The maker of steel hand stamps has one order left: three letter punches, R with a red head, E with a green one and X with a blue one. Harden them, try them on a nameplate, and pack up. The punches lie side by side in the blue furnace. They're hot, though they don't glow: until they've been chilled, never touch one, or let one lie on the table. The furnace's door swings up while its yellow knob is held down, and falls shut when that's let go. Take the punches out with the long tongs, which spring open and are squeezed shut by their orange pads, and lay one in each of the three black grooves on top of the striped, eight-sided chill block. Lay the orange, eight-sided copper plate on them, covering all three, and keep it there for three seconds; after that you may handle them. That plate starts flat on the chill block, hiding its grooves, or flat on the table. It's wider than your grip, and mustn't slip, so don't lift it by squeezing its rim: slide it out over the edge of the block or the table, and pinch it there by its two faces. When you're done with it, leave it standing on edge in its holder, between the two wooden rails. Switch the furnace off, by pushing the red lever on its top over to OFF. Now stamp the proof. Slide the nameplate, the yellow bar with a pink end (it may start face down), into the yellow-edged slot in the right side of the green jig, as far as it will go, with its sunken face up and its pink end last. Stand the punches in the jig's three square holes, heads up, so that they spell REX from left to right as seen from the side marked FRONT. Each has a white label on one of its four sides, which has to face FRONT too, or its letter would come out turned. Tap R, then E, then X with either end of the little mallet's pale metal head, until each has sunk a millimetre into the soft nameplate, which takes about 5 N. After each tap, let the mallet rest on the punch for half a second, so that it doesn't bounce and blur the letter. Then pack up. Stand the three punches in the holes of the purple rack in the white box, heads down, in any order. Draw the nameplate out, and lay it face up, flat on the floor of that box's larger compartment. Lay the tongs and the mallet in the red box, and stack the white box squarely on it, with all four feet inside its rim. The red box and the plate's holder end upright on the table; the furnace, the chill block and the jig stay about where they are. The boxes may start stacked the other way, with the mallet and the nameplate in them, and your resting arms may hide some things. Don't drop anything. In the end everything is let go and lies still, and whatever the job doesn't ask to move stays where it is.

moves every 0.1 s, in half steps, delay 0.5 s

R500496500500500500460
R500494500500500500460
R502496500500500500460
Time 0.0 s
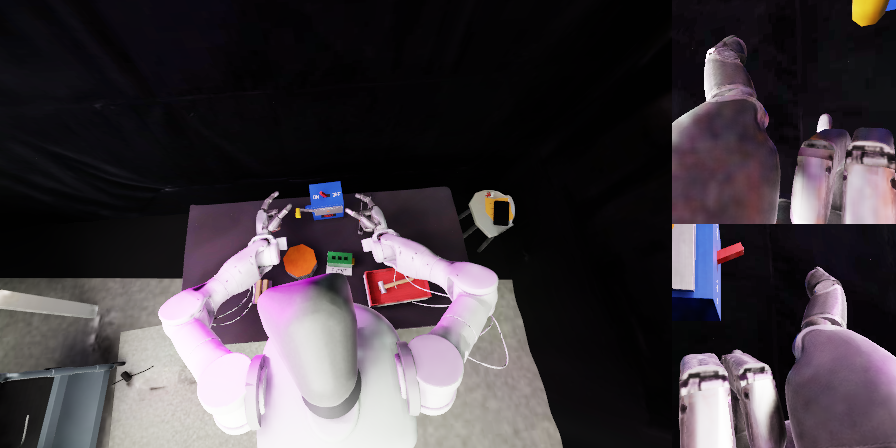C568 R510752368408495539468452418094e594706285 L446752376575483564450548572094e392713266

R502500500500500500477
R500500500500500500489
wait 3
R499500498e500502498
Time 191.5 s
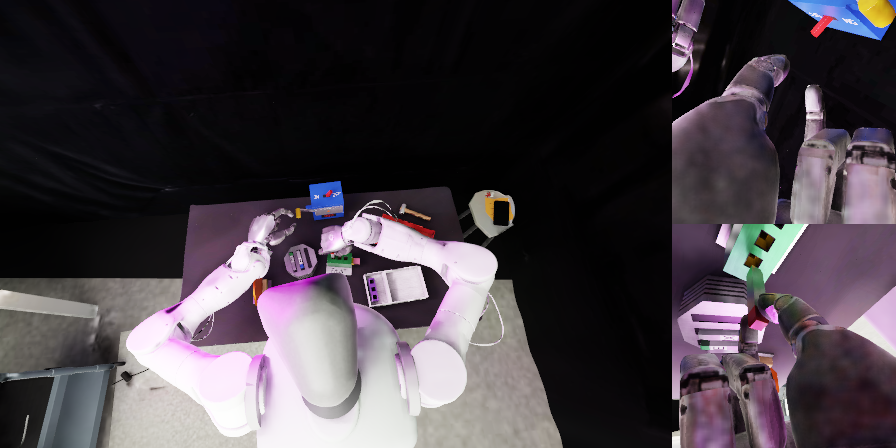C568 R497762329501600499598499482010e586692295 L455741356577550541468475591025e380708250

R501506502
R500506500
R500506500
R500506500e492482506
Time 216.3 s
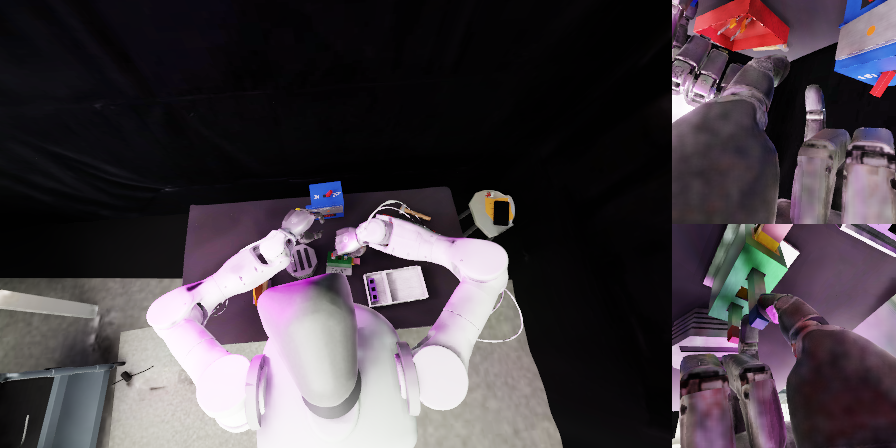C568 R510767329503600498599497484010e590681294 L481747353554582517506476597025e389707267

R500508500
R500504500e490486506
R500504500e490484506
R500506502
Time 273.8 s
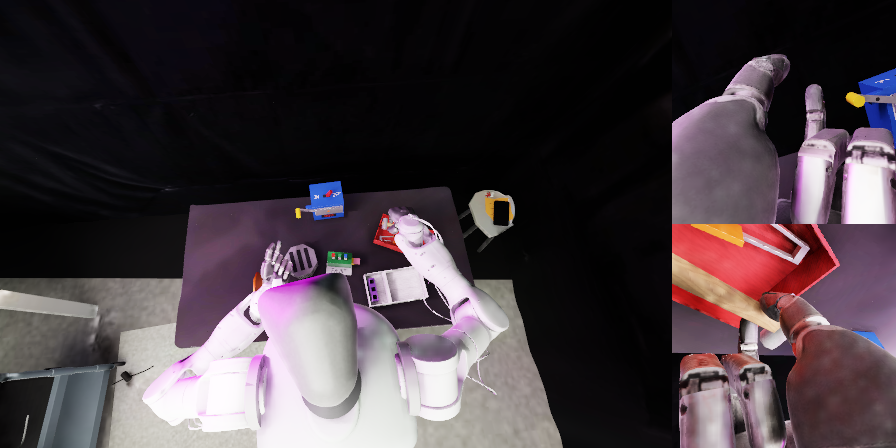C568 R552777358491600500479498402013e599720267 L446745331512441580540577550025e387728218

R502508500500498498490
R501516502499494498490
R500520502
R500518502
R500518500
R500518500e490518491
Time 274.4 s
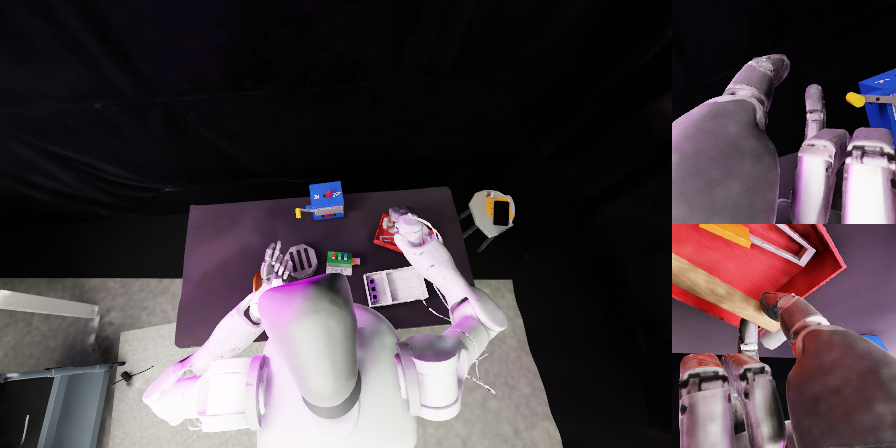C568 R553777359493600500479498402013e598721267 L446745331512441580540577550025e387728218

R500516500e488520491
R499516498
R500512498
R498512500
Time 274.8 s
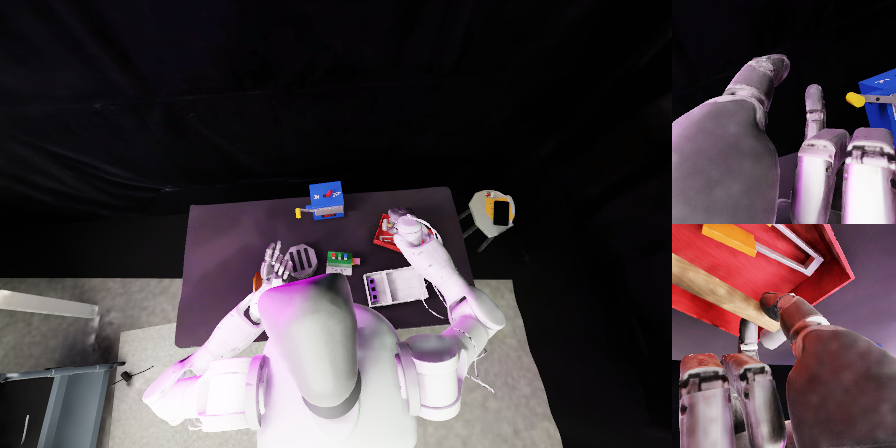C568 R553781359494600499482498402013e598721267 L446745331512441580540577550025e387728218

R498510500
R500510500
R500510500
R500508500e490514491
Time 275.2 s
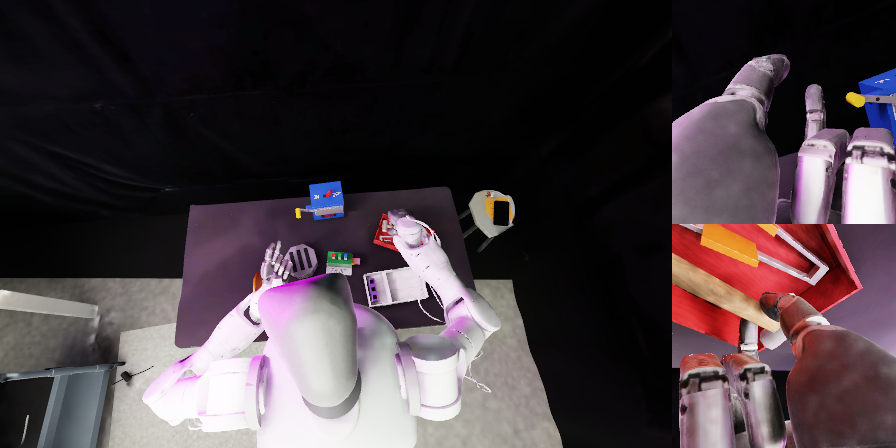C568 R553784359494600499482498402013e596724267 L446745331512441580540577550025e387728218

R500506500e490516491
R499508498
R500508498
R500508500
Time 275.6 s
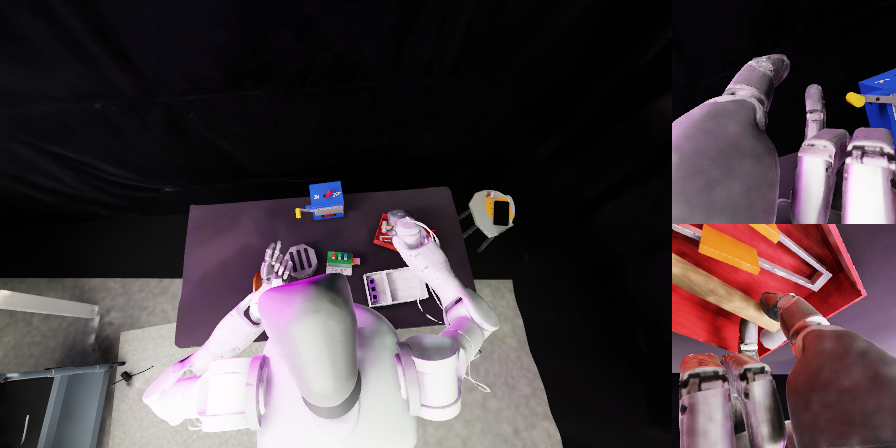C568 R553786359494600499482498402013e595725267 L446745331512441580540577550025e387728218

R500508500
R500506500
R500506500
R500508500e491512494
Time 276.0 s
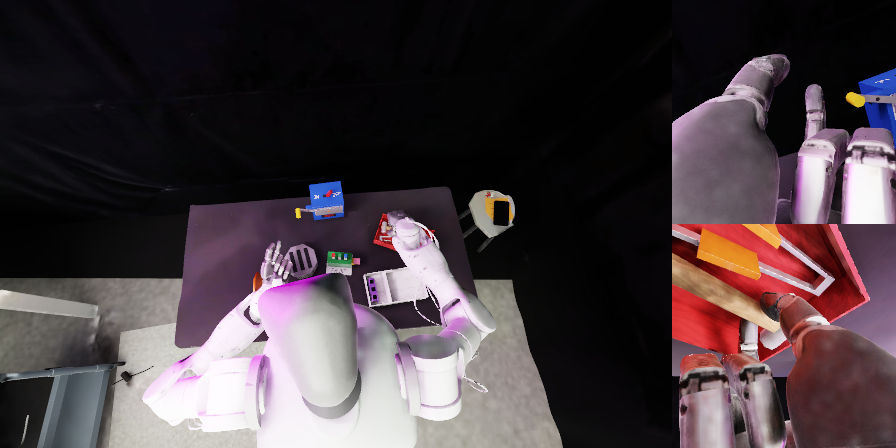C568 R553788359494600499482498402013e594727266 L446745331512441580540577550025e387728218

R500508500e489514493
R499506498
R499502498500500502514
R500502498500500500513
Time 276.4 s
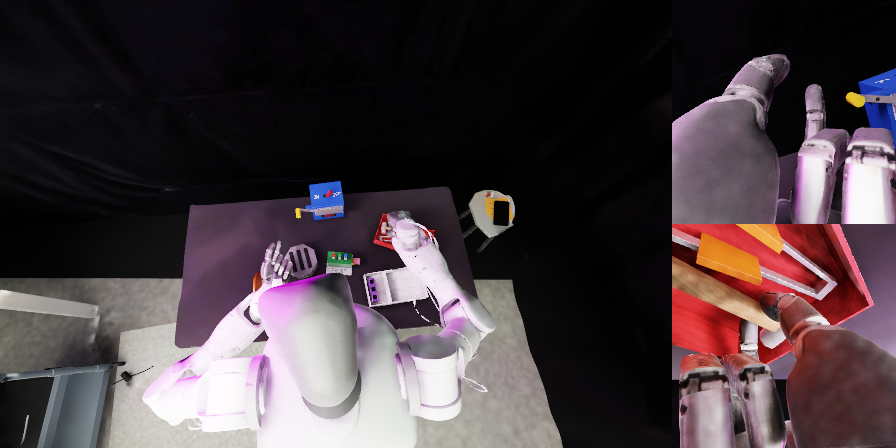C568 R553789359494600499482498402013e593727266 L446745331512441580540577550025e387728218

R500502500500500500509
hold
hold
hold
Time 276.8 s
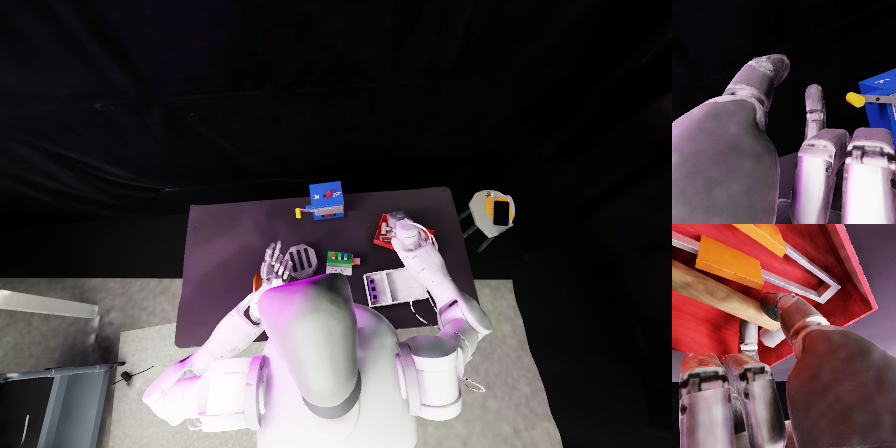C568 R553790359494600499482498402013e592729265 L446745331512441580540577550025e387728218

hold
hold
hold
hold
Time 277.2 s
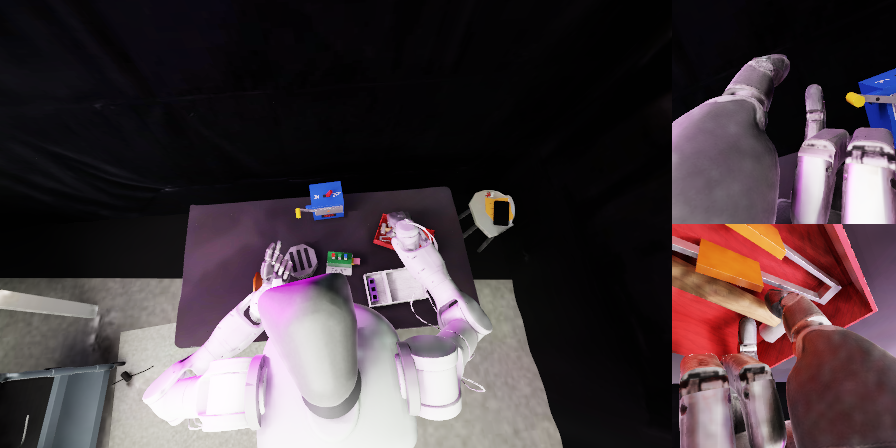C568 R553790359494600499482498402021e592729265 L446745331512441580540577550025e387728218

R500474498
R500448498
R504440501
R504438501
R504464501
R502492500e497506497
Re495508497
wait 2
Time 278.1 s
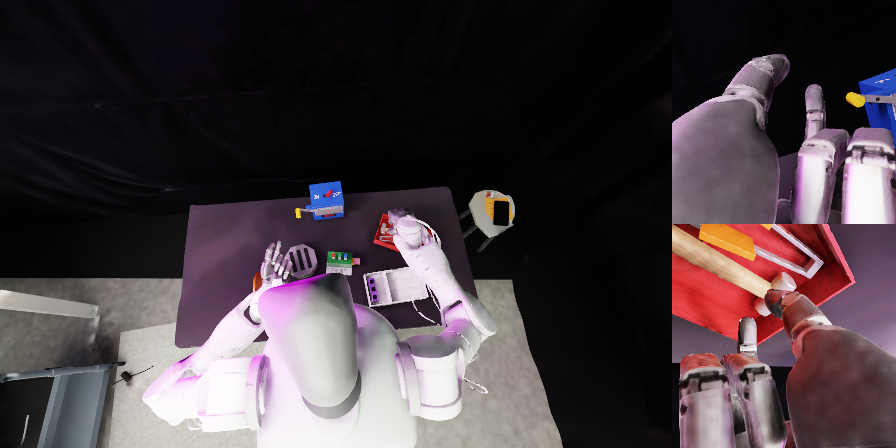C568 R553780359493600499482498402021e594727265 L446745331512441580540577550025e387728218

hold
L502498500e502502500
L510496502503502505500e501502504
L520492503508508510500e502502511
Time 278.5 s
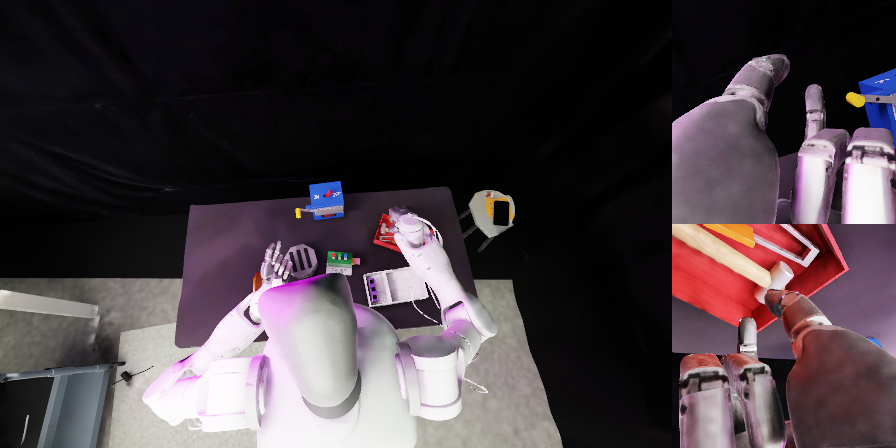C568 R553777359493600499482498402021e594727264 L446745331512441580540577550025e387728218

L530490505511512515500e501504515
L540488505514514520500e501504521
L549486503517516523500e502504525
L557486501518520527500e503504530
L564488501521522532500e503504531
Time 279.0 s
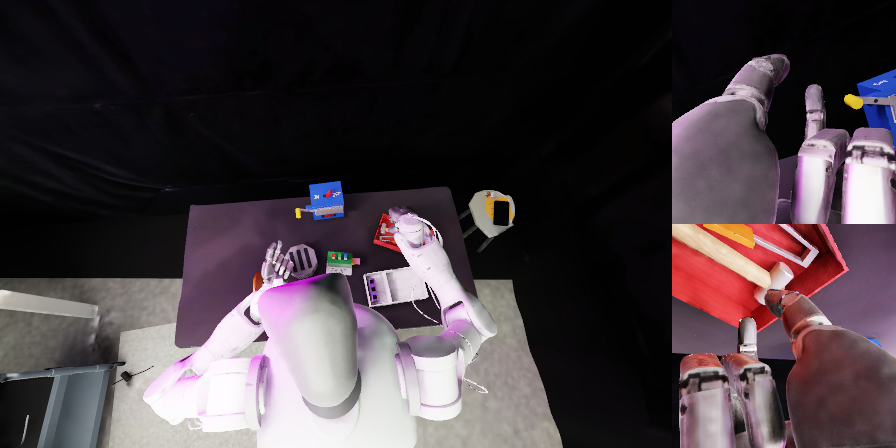C568 R553777359493600499482498402021e594727264 L447745331515440579539577551025e387728219

L566492499523522534500e504502536
L571496494524524539500e503500540
L574502491527526541500e502498542
L572508490529526544500e504496544
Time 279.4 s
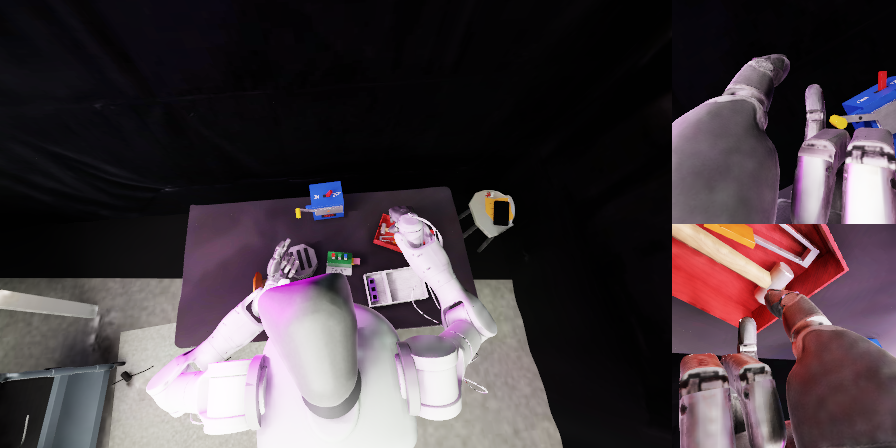C568 R553777359493600499482498402021e594727264 L456742332533436569533576556025e387729224

L569514488530526546500e504494544
L565522487530526548500e502490544
L559530487531524551500e502488544
L550534489533522551500e502486544
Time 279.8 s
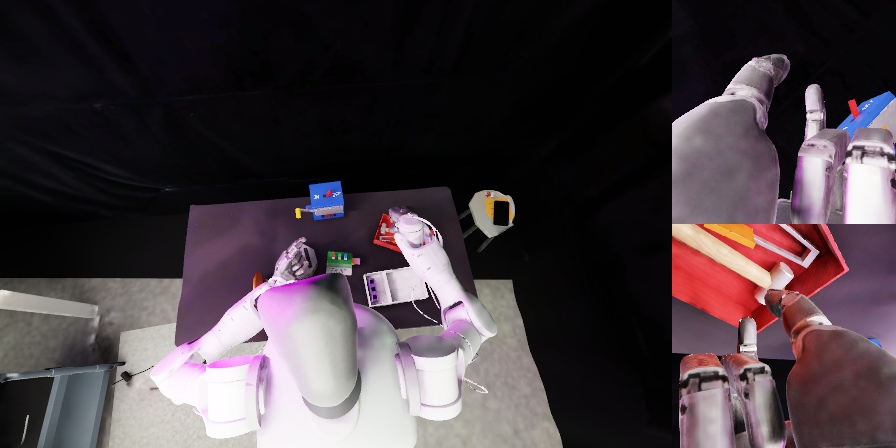C568 R553777359493600499482498402021e594727264 L470741332561438549522573564025e388729231

L541540491531522551500e502484544
L532544493531520551500e502480542
L521544497534518549500e501480539
L512544503532518547500e501478537
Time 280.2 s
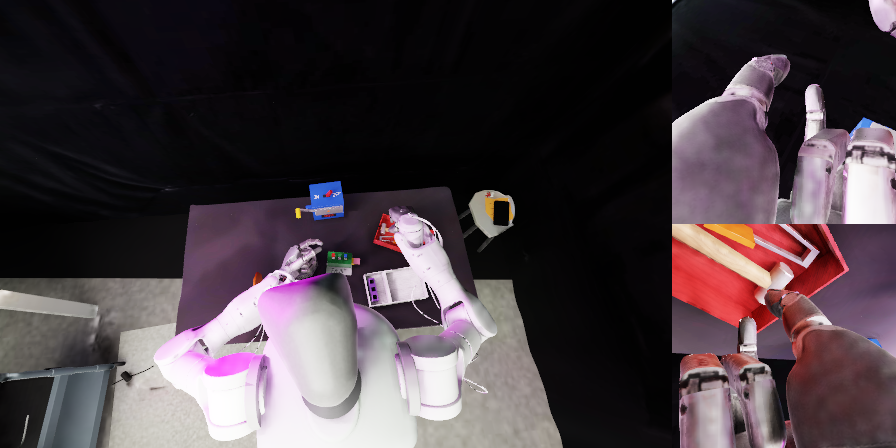C568 R553777359493600499482498402021e594727264 L484745329588457522512563577025e388727241

L504544507530516546500e502478533
L500540510529514542500e503480531
L495534511526512537500e502480527
L491530512523510532500e501480523
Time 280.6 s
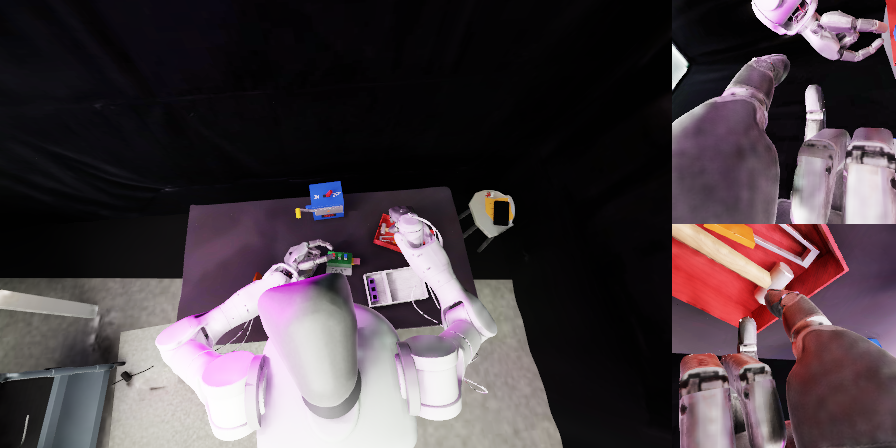C568 R553777359493600499482498402021e594727264 L491754328600491500504546589025e389723250

L489524514520508527500e502484519
L491518512517506523500e501486515
L494514509513504515500e502490511
L496508507506502508500e501494506
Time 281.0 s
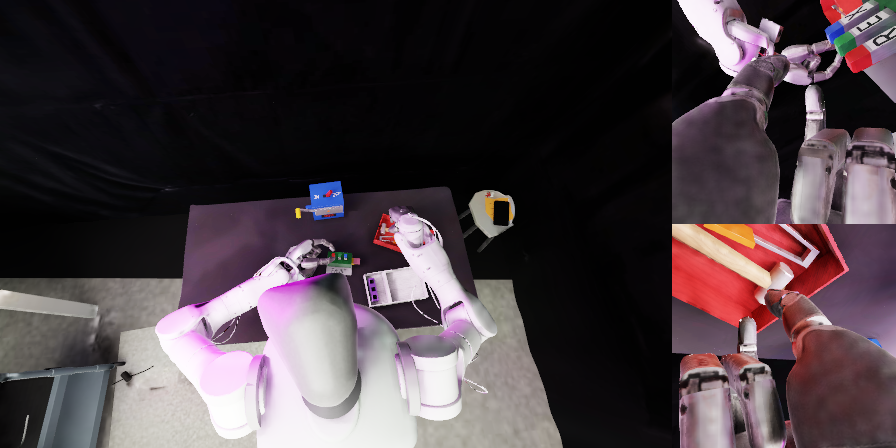C568 R553777359493600499482498402021e594727264 L491762330596525491503526597025e389719256

L497502503e500498502
hold
hold
hold
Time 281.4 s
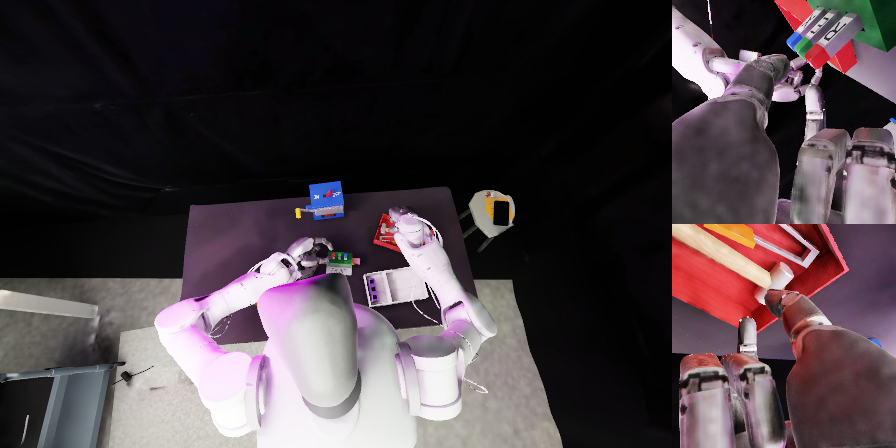C568 R553777359493600499482498402021e594727264 L489766332589544490505513599025e389716260

hold
L502502499
L504506499
L504506501502498500500
L502506500
L502506499
L504506499502498499500
L504506499
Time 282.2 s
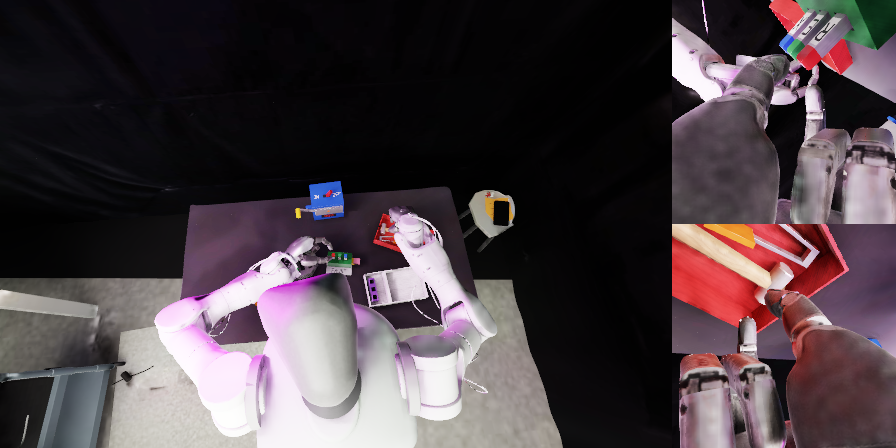C568 R553777359493600499482498402021e594727264 L489767333588546490505511599025e389716261

L502506499
L504504501
L504504499
L504506499
